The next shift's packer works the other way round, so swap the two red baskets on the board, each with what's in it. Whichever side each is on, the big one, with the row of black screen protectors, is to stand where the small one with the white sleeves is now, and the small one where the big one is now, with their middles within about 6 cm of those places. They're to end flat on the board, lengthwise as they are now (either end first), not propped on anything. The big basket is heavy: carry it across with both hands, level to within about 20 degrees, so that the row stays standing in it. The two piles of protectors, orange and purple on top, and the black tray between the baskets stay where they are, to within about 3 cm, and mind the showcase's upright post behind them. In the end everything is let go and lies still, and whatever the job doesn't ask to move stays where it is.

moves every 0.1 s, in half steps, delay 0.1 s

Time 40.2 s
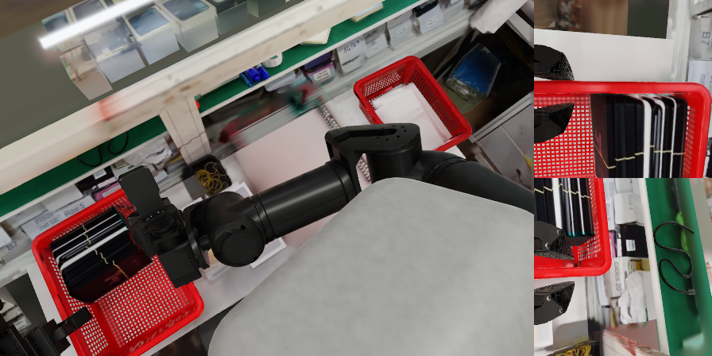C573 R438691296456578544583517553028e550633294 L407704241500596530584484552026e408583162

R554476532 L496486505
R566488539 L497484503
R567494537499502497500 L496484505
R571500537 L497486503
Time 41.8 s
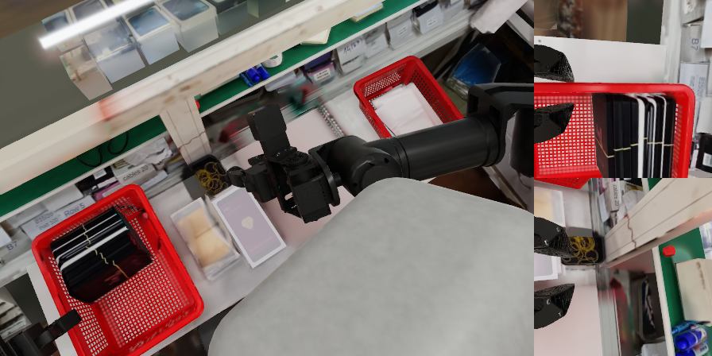C573 R488688317458580542584518551033e601624305 L406696240500596530584484552026e410580158

R571498537 L495486502
R572500535499504497500 L497484503
R573502533e560470482 L497484503
R572500535501504498505e559468479 L497484503
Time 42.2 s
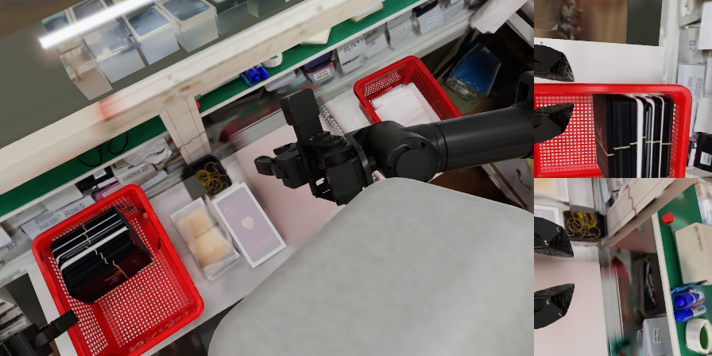C573 R502687323458581541584518550033e613617303 L405694240500596529584484552026e411579157

R573502533499504497505 L497486501
R572500535 L497486501
R572500535 L497484501
R572502535500502496500 L497484503
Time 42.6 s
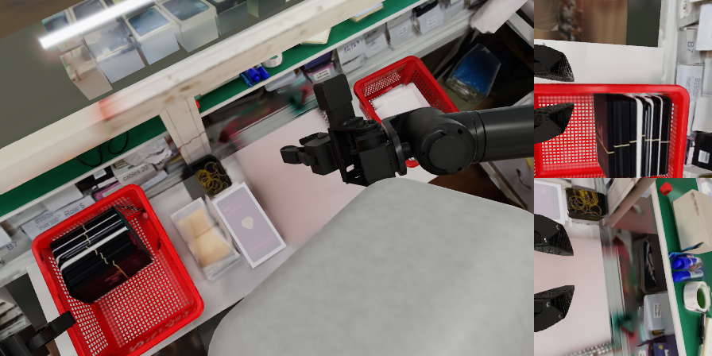C573 R515688328459582540585519549037e624608300 L405692239500596529584484552026e411579156

R573502533 L497486503
R573498537 L497486501
R576500536502504496500 L496484500
R575502534 L496484500500500500507
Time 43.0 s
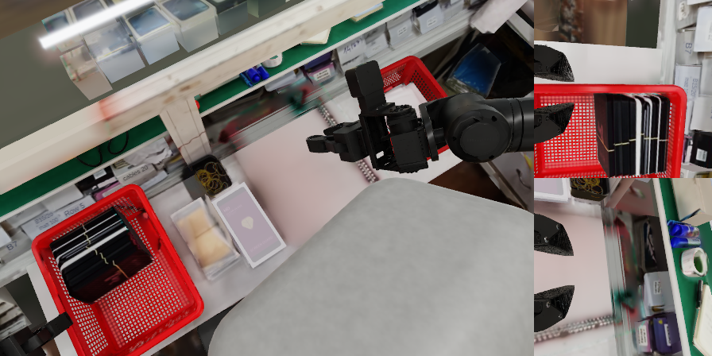C573 R528688334460583539585518549038e633599296 L405690239500596529584484552026e412578155

R574502536499504497500 L497486501502500501507
R576502536 L497486501502500501509
R576500536 L498486499502500501506
R577502535500502496500 L497484501502500501507
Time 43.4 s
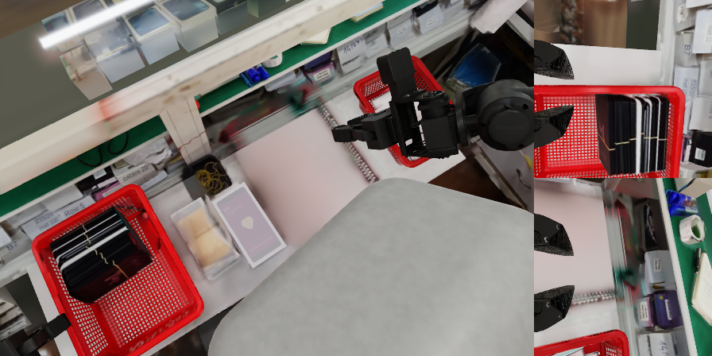C573 R541688339460583538586519548038e638590291 L405688238500596530584484552034e413577154

R578502535 L497486501500500500505
R577500539 L497486501500500500507
R578500537500504496500 L496486500502500501505
R577502533500504496500 L496486498502500501507
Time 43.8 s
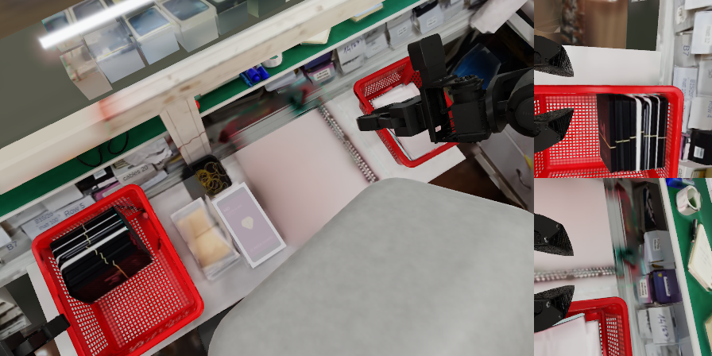C573 R555688345461584537586519548038e642582287 L404685238500596529584484552041e413576153

R576500536 L498486499500500500505
R578502535502502496500 L498484499500500500507e503486499
R579502534e500464496 L497484501502500501505e503486497
R577502533500502496500e499466497 L499488497502500501507
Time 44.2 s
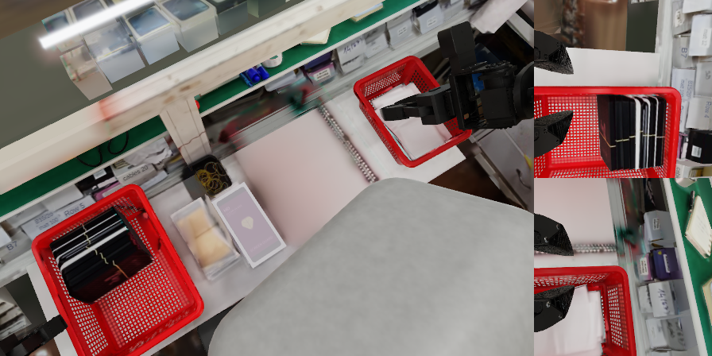C573 R568688351461584537586519547038e643577285 L404683237500596530584484552048e414575152

R577502533500502494500 L502488496500500500505
R577500533 L500488496500500500506
R578498535 L499488497
R579504534 L499488497500500500505
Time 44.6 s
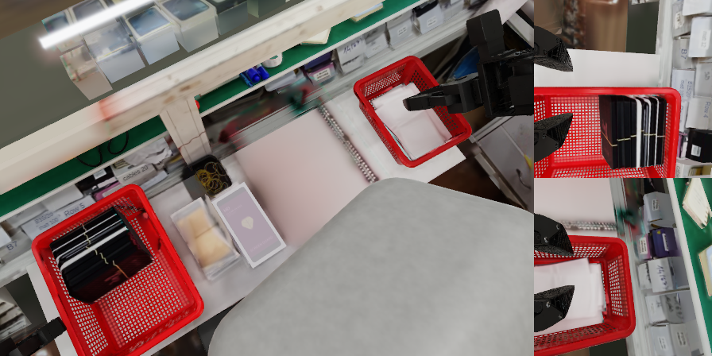C573 R581688356462585536586519547038e643572284 L404681236500596529584484552054e415573151

R578506531 L500486500
R552504520 L497490501
R546510519 L497492501
R546514519 L498492499
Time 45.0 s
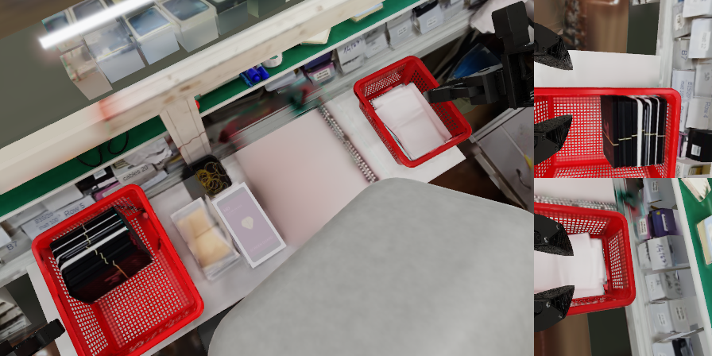C573 R592689361463585537587518546038e643571283 L404680235500596529584484552058e416573150

R549516518 L500490500
R529508512 L499492502
R524510510 L499494502
R521512511 L499494502
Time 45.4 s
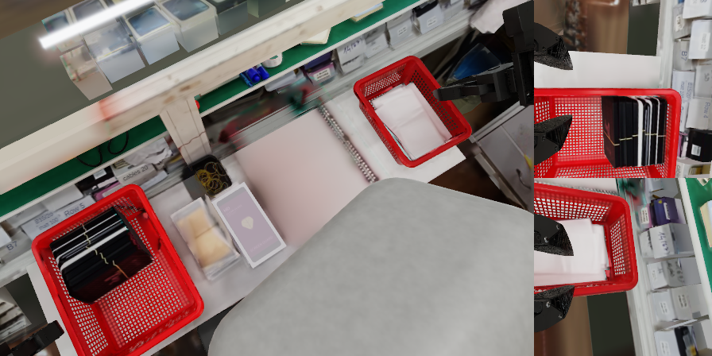C573 R598692363463585537587518546038e643573284 L404679234500596529584484552058e416572150

R524512510 L499494502
R520508509 L500494504
R520508509 L500494504
R517508507 L499496502
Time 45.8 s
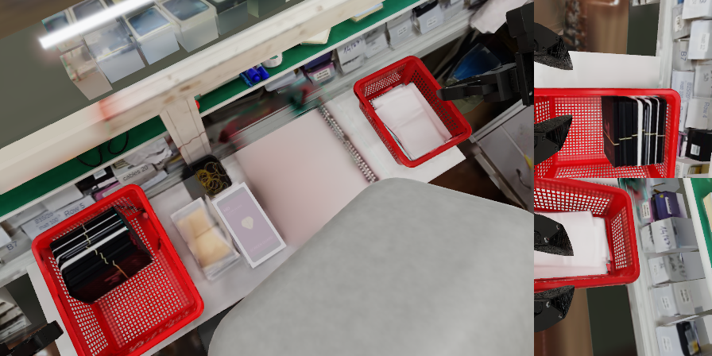C573 R601694364463585537587518546038e643574285 L404679234500596529584484552058e416572149

R515506506
R514504508
R516506509 L500498500
R515504506
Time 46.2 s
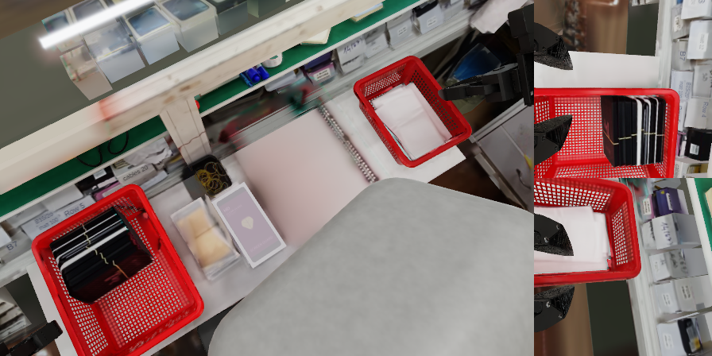C573 R603695365463585537587518546038e643576285 L404678235500596529584484552058e416572149

R511502505
R507500503
R506500502
R507500503
R506498502
R506498502
R505498504
R503498503
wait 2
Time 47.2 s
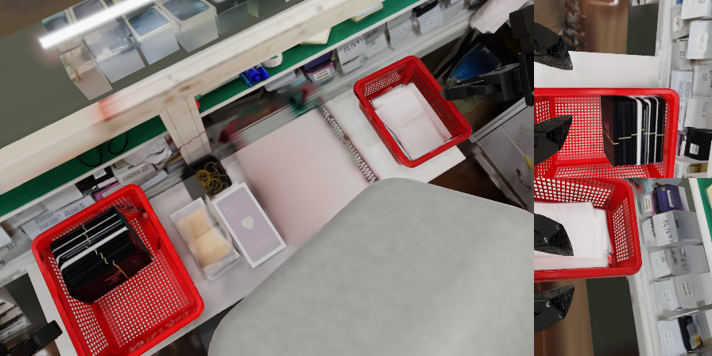C573 R604696366463585537587517546038e643577285 L404678235500596529584484552058e416572149

hold
R504518500498498499500
R507538499
R496552494
R491552492
R492538492
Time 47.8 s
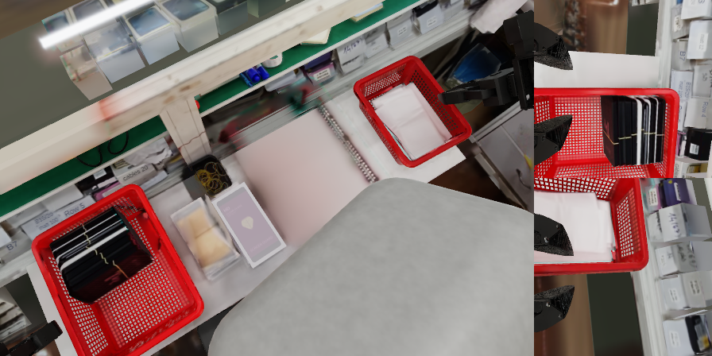C573 R605703366464586537587517547038e642581287 L404678235500596529584484552058e416572149

R496526494498498499486
R497520497498498499486
R494514498499500502466
R494506498499500502472
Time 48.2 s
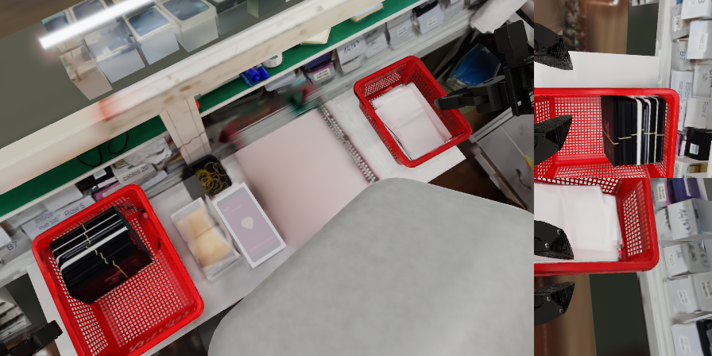C573 R604708365464586536587517547023e641585288 L404678235500596529584484552058e416572149

R497504497499500502484
R497504497
R497504497
R497504497
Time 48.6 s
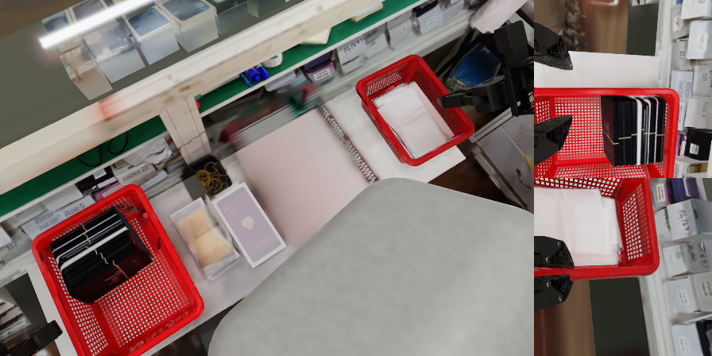C573 R604708365463586536586517547004e641585288 L404678235500596529584484552058e416572149

R497494497
R497484497
R498470499
R500458504
R498468510
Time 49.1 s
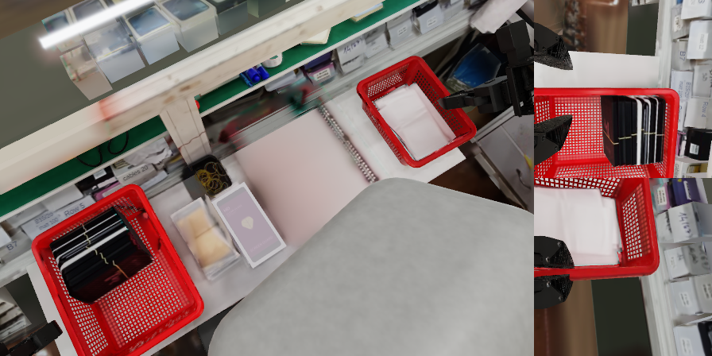C573 R604705364463586535586518547004e642583287 L404678235500596529584484552058e416572149

R497484507
R496494505
R498494506
R500494506
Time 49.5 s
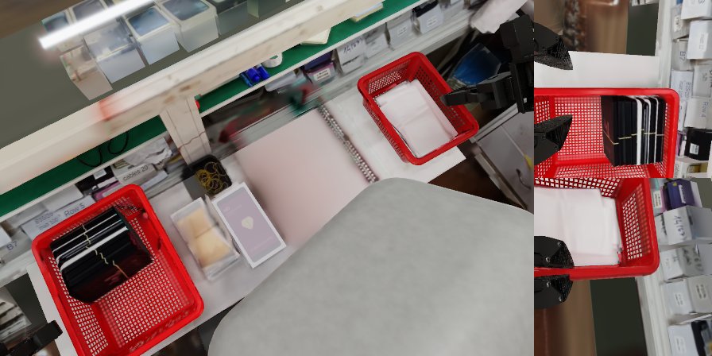C573 R604703364463586535586518547004e642581287 L404678235500596529584484552058e416572149

R500494506
R500494504
R500496504
R499498502
hold
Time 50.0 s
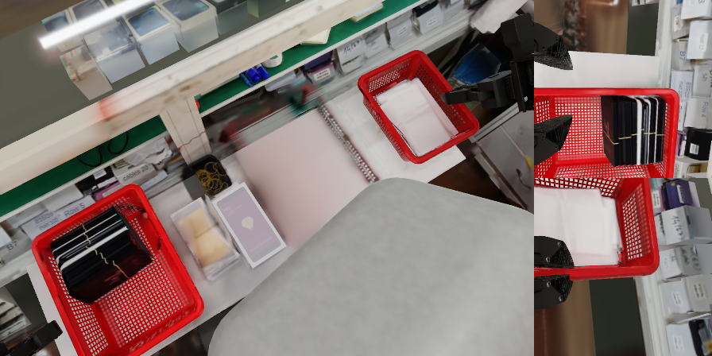C573 R604702365463586536586518547004e642581287 L404678235500596529584484552058e416572149

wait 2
R486500492
R472500484
R456500471
R449500466
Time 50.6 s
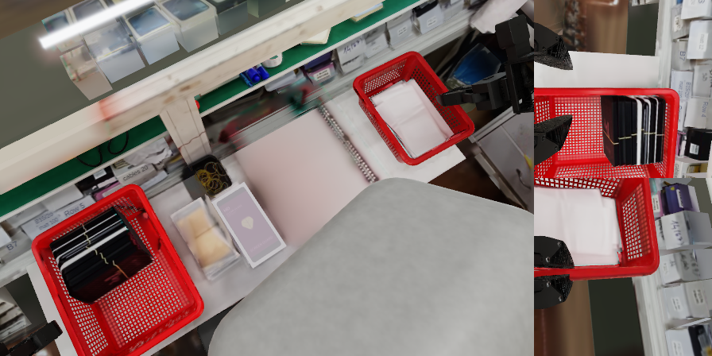C573 R600702363463586536587517547004e642580286 L404678235500596529584484552058e416572149

R445500461500496500497
R445502461
R445502461
R443502461498496499497
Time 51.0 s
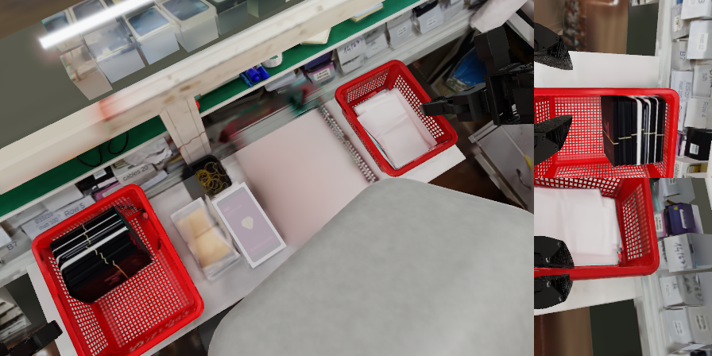C573 R589701357463586536586517548004e643579286 L404678235500596529584484552058e416572149

R442502462
R439500463499496502497
R438500463
R439500463499496502497
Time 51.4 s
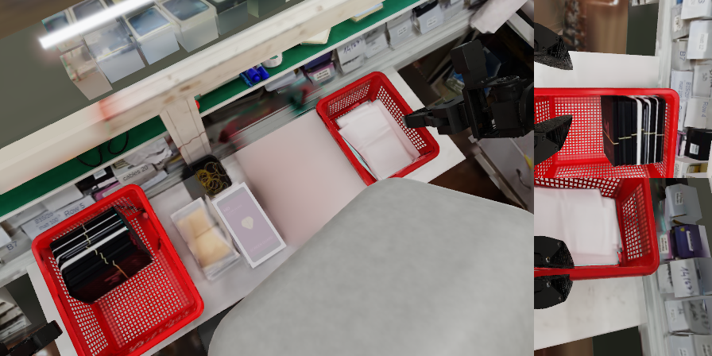C573 R578701350463586535585516550004e642580286 L404678235500596529584484552058e416572149

R438500461
R439500463
R437500465499496502497
R437498465
